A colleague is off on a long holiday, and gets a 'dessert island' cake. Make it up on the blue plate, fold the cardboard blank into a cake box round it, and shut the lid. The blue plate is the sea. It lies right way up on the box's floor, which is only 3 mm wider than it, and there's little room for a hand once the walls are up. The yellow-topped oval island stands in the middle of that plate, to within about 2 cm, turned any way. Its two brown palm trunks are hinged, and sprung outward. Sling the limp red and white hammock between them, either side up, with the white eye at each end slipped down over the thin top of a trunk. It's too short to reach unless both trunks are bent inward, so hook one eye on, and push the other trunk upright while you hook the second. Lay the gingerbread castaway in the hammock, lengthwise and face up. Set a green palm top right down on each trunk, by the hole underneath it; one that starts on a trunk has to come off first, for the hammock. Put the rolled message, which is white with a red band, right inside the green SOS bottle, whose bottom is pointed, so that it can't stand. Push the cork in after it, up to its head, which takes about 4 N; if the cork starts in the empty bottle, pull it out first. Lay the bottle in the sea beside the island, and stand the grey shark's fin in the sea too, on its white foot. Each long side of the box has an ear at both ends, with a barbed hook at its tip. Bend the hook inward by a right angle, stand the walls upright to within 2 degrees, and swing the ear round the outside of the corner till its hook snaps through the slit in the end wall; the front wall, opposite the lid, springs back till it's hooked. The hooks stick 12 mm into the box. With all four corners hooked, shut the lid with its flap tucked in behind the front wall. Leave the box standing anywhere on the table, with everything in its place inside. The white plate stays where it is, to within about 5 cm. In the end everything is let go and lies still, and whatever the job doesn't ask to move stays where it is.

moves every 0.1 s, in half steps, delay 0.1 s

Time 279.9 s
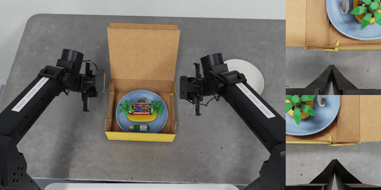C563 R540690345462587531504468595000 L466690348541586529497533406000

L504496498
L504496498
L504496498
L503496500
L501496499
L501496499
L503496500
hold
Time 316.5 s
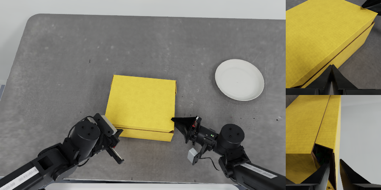C563 R526684318417517554491402518014 L487681306557564552565503424000

R496498504 L500520479490508502500
L500520479492508503500
L500522479490506505500
L500522479490506505500
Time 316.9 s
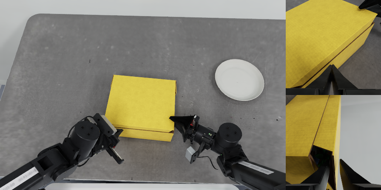C563 R526684318418517554491402518014 L487681306557563552565503424000

L500522479489506503500
L499522480489506503500
L500522479489506503500
L499522477490508505500
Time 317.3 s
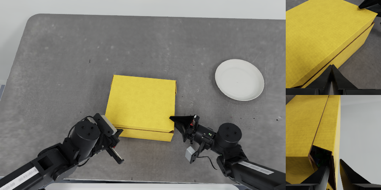C563 R526684318418517555492402518014 L487681306557564552565503424000

L498522479490506505500
L500522479489506503500
L500522479489506503500
L500522479489508503500
L499520480492506503500
L500520479492506503500
L500522479490506505500
L499524480489506503500
L499522480489506503500
L500522479489508503500
L500522479490508505500
L500520479492508503500
L500520479490506502500
L500522479489506503500
L500522479490506505500
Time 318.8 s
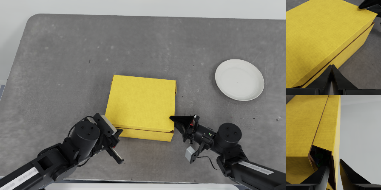C563 R526684318418517555492402518014 L487681306557564552565503424000

L499522477490508505500
L499522477489506503500
R500500500503500500485 L500522479489506503500
R500500500501500499485 L499522480490506505500
L500522479490506505500
L500522479489506503500
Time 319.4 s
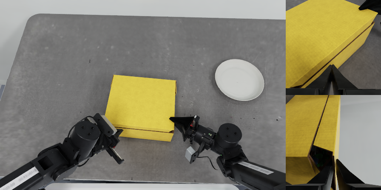C563 R526684318418517555492402518004 L487681306557564552565503424000

L499522480489506503500
R502484504493500507496 L500504476490508502500
R502466507485502516496 L500484473492508503500
R501454511477504519496 L502470474490506505500
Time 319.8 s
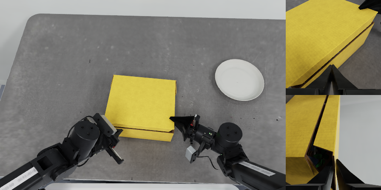C563 R526682319418516554494402521004 L487679306557563552565503424000

R501450514470502516497 L500470476487506505500
R501450517466500510498 L498474485487508505500
R502452515464500507498 L500478492487510505500
R499460513468498506498 L503480500489512506500
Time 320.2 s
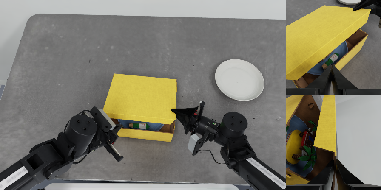C563 R527673322418520554503408539002 L488669306558563552565503424000

R501466511472496504498 L506482503489514506500
R499480504483496504498 L504490498487514505500
R497492497493496502498 L504498493489514503500
R497498494 L504510484489512503500
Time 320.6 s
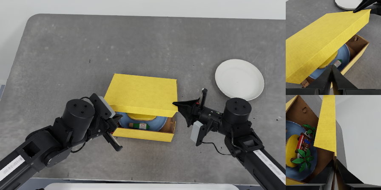C563 R527668325418526551505415552002 L488661311559564550562503422000

R497498494 L505516480489510503500
R497498494 L503520479489508503500
R497498494 L503520479489508503500
R497498494 L503520479489508503500
